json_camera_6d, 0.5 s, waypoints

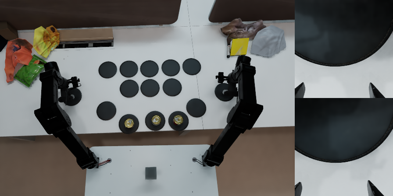R 460 -103 1133, 4 8 100, -99 -9 5, 68. L -457 -75 1139, -4 10 99, -99 16 -5, 69. Camera 1098, -1 -30 -95
{"right": {"position": [0.460, -0.103, 1.133], "rotation": [-0.097, 0.992, -0.079, -0.994, -0.094, 0.047], "gripper": 0.068}, "left": {"position": [-0.457, -0.075, 1.139], "rotation": [0.168, 0.982, -0.090, -0.985, 0.164, -0.051], "gripper": 0.069}}

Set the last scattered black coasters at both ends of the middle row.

{"right": {"position": [0.459, -0.101, 1.134], "rotation": [-0.092, 0.992, -0.084, -0.995, -0.088, 0.048], "gripper": 0.068}, "left": {"position": [-0.455, -0.074, 1.140], "rotation": [0.162, 0.982, -0.097, -0.987, 0.159, -0.035], "gripper": 0.068}}
